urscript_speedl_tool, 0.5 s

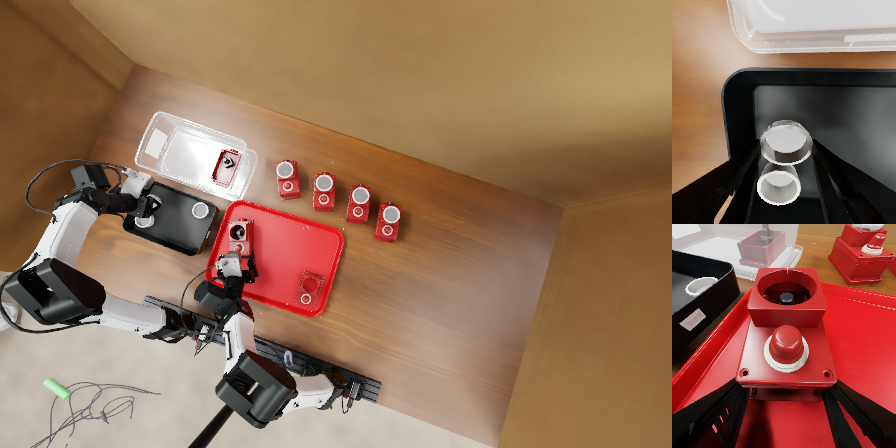R -312 923 0, -2 57 82, 100 0 2, 67. L -615 902 169, 4 98 20, 94 3 -34, 52. Camera 944, 0 99 11, 100 0 0

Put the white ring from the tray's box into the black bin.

speedl(in_tool([0.000, 0.000, 0.000, 0.00, 0.00, 0.00]), a=5) # right
rq_move(185) # right
speedl(in_tool([0.000, 0.000, 0.000, 0.01, -0.01, 0.00]), a=5) # left
rq_move(77) # left
